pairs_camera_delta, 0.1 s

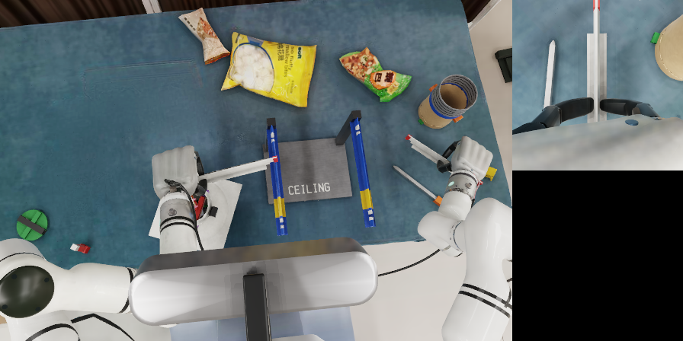R 465 -26 1100, -28 2 96, 58 -79 19, 5, tips 3 104 110, -12 113 143, -18 69 92, -34 75 80, -50 77 69. L -107 16 885, 42 16 89, -23 -93 28, 5, tips -3 102 110, 16 111 142, 21 69 88, 37 74 78, 53 78 69. Camera 1119, 0 -23 -97

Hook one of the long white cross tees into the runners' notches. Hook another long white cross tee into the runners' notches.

R: position x=+0 y=+0 z=+0 grip=-5 thumb thumb_x=+0 thumb_y=+0 thumb_z=+0 index index_x=+0 index_y=+0 index_z=+0 | L: position x=+41 y=+17 z=-35 rotation rx=-3.0 ry=+1.7 rz=+6.7 grip=-5 thumb thumb_x=+0 thumb_y=+0 thumb_z=+0 middle middle_x=+0 middle_y=+0 middle_z=+0
